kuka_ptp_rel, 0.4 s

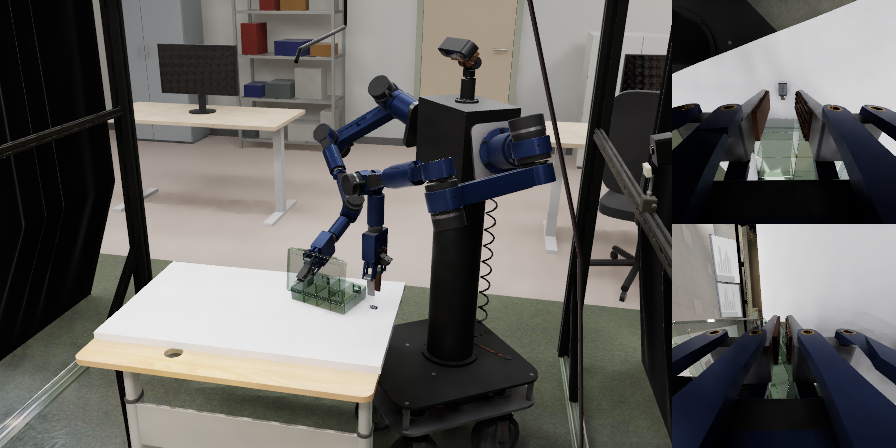R joints 133 -62 96 132 46 -157, 454 -78 39, 72 61 -34, -22 -27 -94, 5. L joints 7 67 -91 94 -71 -31, 297 128 65, 0 0 -100, 78 62 0, 27. Camera 980 1676 882, -32 -88 -34, -94 34 0

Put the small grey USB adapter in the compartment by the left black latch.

R: GRIP(0.0)
L: PTP_REL {A1 5.11, A2 2.66, A3 3.37, A4 4.50, A5 1.96, A6 0.18}
L: GRIP(26.3)
